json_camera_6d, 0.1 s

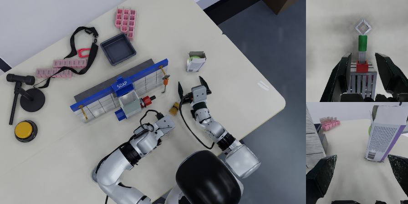R 142 -78 1148, -27 -87 42, 96 -26 7, 79. L 11 126 1085, 23 15 96, 55 80 -25, 38. Camera 1139, 0 -29 -96
{"right": {"position": [0.142, -0.078, 1.148], "rotation": [-0.054, -0.426, -0.903, 0.962, -0.263, 0.066], "gripper": 0.079}, "left": {"position": [0.011, 0.126, 1.085], "rotation": [0.803, -0.586, -0.105, 0.548, 0.797, -0.254], "gripper": 0.038}}

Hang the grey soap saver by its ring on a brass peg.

{"right": {"position": [0.163, -0.102, 1.165], "rotation": [0.031, -0.399, -0.917, 0.999, -0.015, 0.041], "gripper": 0.080}, "left": {"position": [0.015, 0.122, 1.081], "rotation": [0.806, -0.578, -0.125, 0.538, 0.805, -0.250], "gripper": 0.040}}
